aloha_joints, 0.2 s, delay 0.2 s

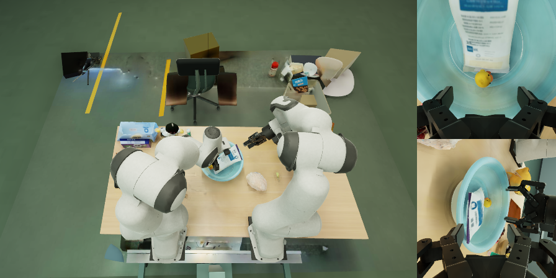R joints -6 14 -7 -131 46 100 73, 412 -174 159, -30 78 -55, -19 52 83, 58. L joints 11 0 -44 -155 -1 154 -9, 341 24 102, 0 0 -100, -93 -36 0, 85. Camera -111 44 1237, 46 0 -89, -1 -100 0
[0.184, -0.003, -0.766, -2.699, -0.013, 2.696, -0.152, 1.00, -0.102, 0.249, -0.119, -2.289, 0.809, 1.751, 1.278, 0.69]

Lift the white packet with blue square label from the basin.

[0.184, -0.003, -0.766, -2.699, -0.013, 2.696, -0.152, 1.00, -0.092, 0.286, -0.104, -2.307, 0.832, 1.805, 1.251, 0.69]
